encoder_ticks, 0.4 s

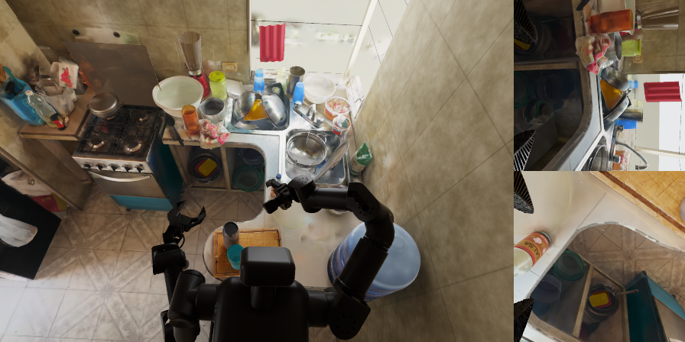R joints -129 -27 139 -112 -36 18 19, 522 -41 209, 38 32 -87, 65 58 50, 95. L joints 14 7 26 -127 6 35 -37, 486 333 171, 93 -26 -27, -27 -96 1, 95. Camera -103 27 1383, 55 1 -84, 5 -100 2
581,1744,3628,778,1634,2253,2269,95,2212,2133,2349,602,2119,2446,1625,95

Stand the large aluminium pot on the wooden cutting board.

552,1715,3737,803,1397,2424,2213,95,2212,2133,2349,602,2119,2446,1625,95
